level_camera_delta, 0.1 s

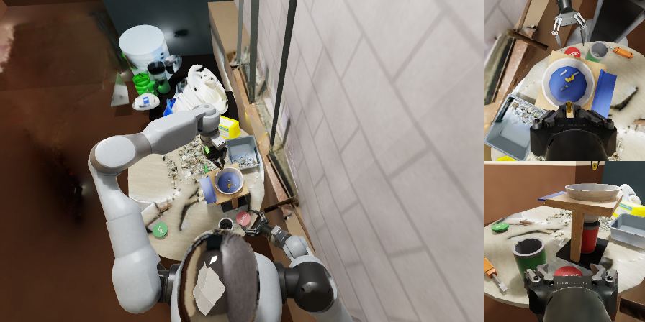R 22 1207 308, -68 47 56, 64 0 77, 85. L -86 1036 490, 15 97 -20, -80 0 -60, 14. Camera 1281, 0 89 45, 100 -1 0

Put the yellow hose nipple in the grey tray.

R500500500500500500501 L498495506499500499486
